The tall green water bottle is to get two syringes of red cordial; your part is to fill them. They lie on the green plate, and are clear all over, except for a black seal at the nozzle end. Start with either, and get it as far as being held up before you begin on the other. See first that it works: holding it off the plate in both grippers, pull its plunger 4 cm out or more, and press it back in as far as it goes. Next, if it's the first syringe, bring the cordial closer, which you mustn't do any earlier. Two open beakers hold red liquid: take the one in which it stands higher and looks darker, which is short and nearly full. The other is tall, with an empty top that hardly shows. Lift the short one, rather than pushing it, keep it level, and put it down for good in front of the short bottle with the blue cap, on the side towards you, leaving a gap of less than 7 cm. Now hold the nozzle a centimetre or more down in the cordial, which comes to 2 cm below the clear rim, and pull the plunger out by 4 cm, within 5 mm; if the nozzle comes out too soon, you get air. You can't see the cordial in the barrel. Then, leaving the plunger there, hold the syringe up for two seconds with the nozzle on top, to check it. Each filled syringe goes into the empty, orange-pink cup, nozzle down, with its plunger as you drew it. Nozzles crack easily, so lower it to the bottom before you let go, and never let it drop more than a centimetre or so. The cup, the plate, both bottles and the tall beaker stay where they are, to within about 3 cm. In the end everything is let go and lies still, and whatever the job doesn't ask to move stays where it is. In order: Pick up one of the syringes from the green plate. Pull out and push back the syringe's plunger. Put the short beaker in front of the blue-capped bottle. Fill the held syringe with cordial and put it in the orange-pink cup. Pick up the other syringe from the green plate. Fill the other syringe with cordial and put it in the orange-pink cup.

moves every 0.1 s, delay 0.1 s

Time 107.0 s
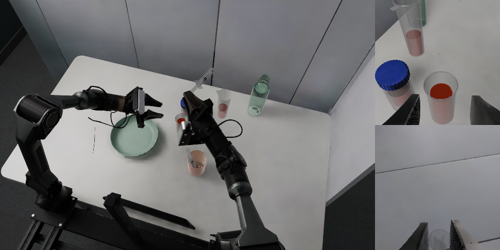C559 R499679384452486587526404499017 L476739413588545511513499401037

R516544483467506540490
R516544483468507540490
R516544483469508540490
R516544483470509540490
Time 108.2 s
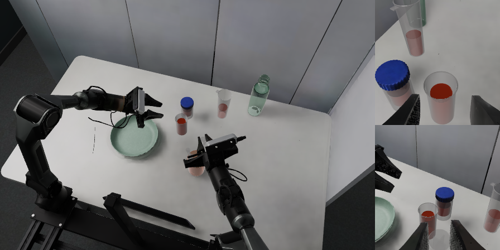C559 R511716371474528592596500527017 L476739413588545511513499401037

R501501497
R500499498
R500498498
R499498498
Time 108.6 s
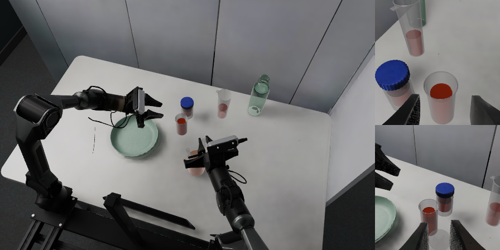C559 R512717370475529592597503526017 L476739413588545511513499401037

R500498498
R500497498
R500497499
R500497499
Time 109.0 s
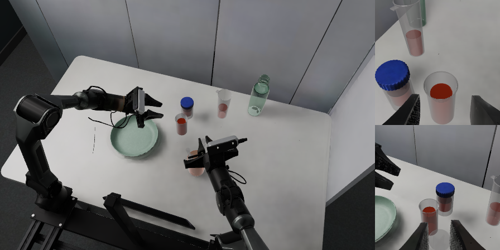C559 R511717370475529592597503526017 L476739413588545511513499401037

R500497499
R500497499
R500497498
R499497498
R499497498
R500497499
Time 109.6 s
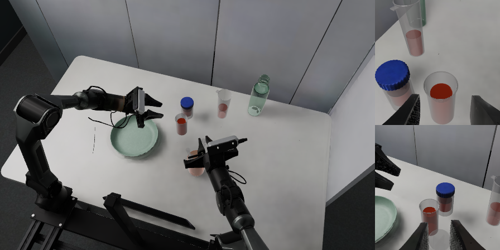C559 R511717370475529592597503526017 L476739413588545511513499401037

R500498499
R500497499
R500497499
R500497499
R500497499
R500497499
R500497499
R500498499
R500498499
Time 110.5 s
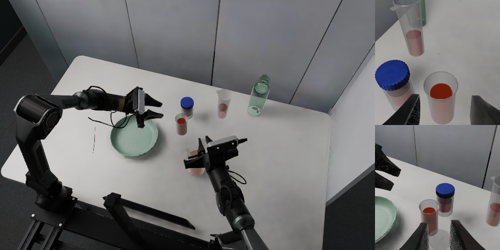C559 R511717370475529592597503526017 L476739413588545511513499401037

hold
R499505502499499499490
R498511504498499499490
R497522507495499498490
R498530510493500497490
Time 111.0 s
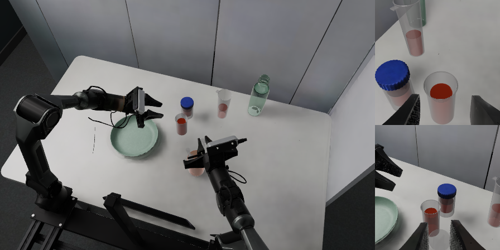C559 R511718371474529592596503527017 L476739413588545511513499401037

R498536511492500497490
R498538510492500497490
R499537509493500498490
R499536508494500498490
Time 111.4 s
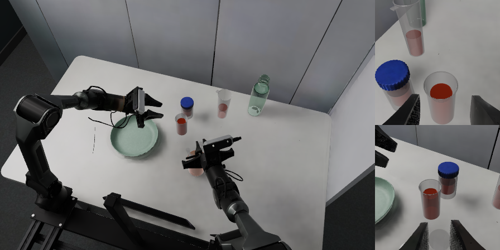C559 R510730374475540588596503527017 L476739413588545511513499401037

R499528506496500499490
R500522505
R500517503
R500515502499500500490
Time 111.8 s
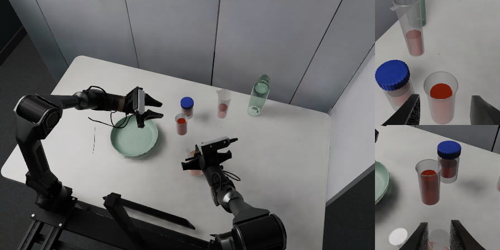C559 R509739376475544586596503526017 L476739413588545511513499401037

R500512501
R501510500
R501507500
R501505500
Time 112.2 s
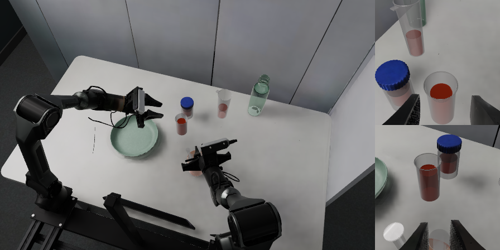C559 R509743376475545586597503526017 L476739413588545511513499401037

R500504499
R500504499
R500503499
R500503499
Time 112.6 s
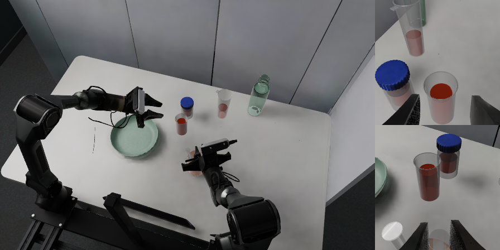C559 R510743377475545586597503526017 L476739413588545511513499401037

R500503499
R500503499
R500503499
R500503499
R500502499
hold
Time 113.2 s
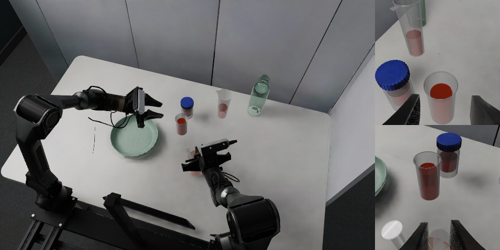C559 R510744376475545586597503526017 L476739413588545511513499401037

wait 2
R500500500500500499514
R500500500499500499514
R500500500500500500511
hold
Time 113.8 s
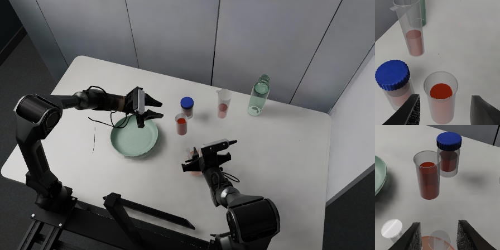C559 R510744376475545586597503526029 L476739413588545511513499401037

hold
hold
hold
R501495499
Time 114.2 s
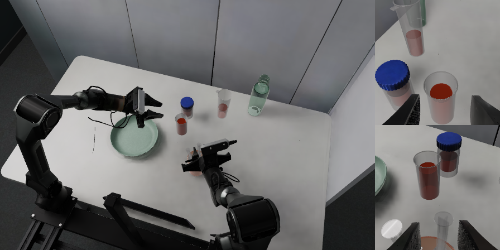C559 R510744376475545586597503526030 L476739413588545511513499401037

R501490498
R503479497500501500500
R506470497
R523463499503508500500
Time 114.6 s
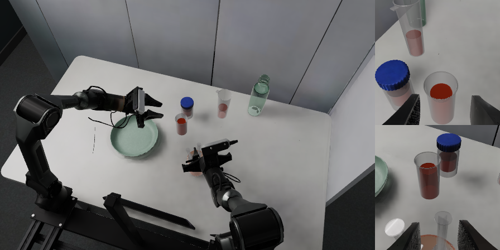C559 R510739375476545586597503526030 L476739413588545511513499401037

R540461499506514501500
R546464499507517500500
R545466499507517501500
R536472499505513500500
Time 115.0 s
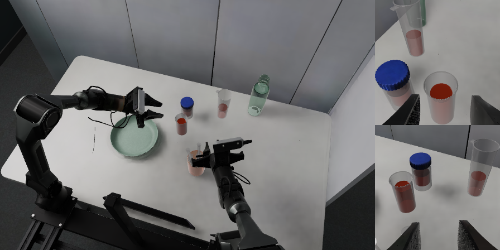C559 R522730374488541591599503512030 L476739413588545511513499401037

R528477500504510501500
R518483500503506500500
R512486501503504500500
R507489501502502500500
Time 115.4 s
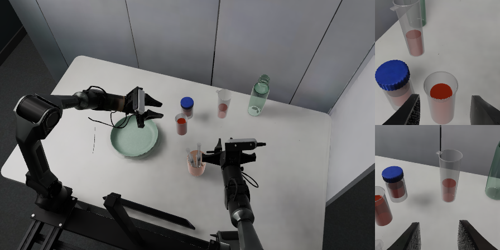C559 R531725374498538593600504501030 L476739413588545511513499401037

R504490501
R502491501
R501492501
R501492502
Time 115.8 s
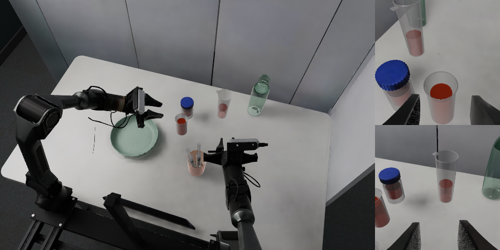C559 R532724374499538593600504500030 L476739413588545511513499401037

R501491502
R501491502
R501492502
R501492501
R501492501
R501492501
R501492501
R501492502
R501492502
R501494501
R501495501
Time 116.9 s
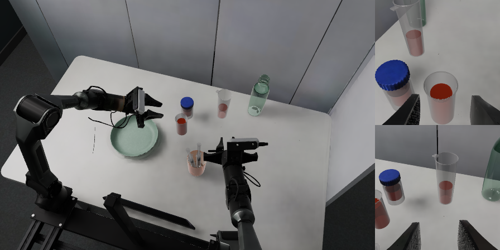C559 R532724374499537593600504500030 L476739413588545511513499401037

R501495501
R501495501
R501495501
R501495501
R501495501
R501495501
R501496501
R501496500
R501496500
R501497501
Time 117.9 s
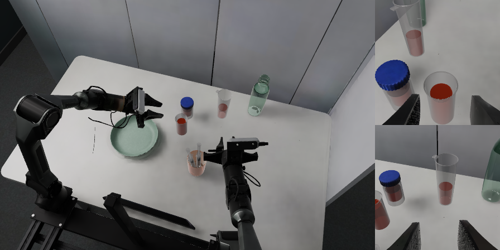C559 R532723374499537593600504500030 L476739413588545511513499401037

R501497501
R501497501
R501497501
R501497501
R501497501
R500497501
R500498500
hold
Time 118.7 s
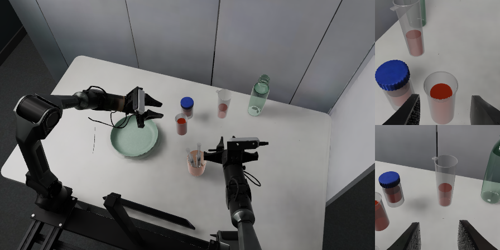C559 R532723374499536593600503500030 L476739413588545511513499401037

hold
hold
hold
hold
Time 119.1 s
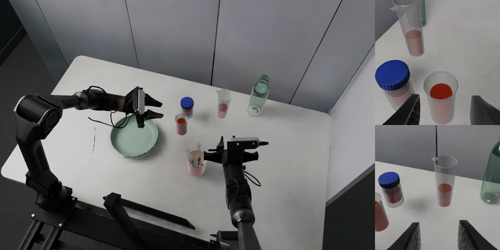C559 R532722374499536593600503499030 L476739413588545511513499401037

done
